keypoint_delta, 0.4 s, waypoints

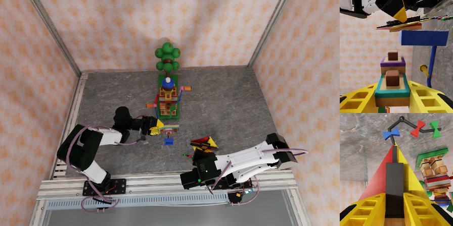R 147 803 288, 2 64 77, -97 -17 17, 20. L -39 775 393, 99 1 -13, -1 100 -3, 31. Camera 956, 0 85 52, 100 0 0

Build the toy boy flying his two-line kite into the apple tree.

R396487466475483515513496501 L500500500501468501500531499
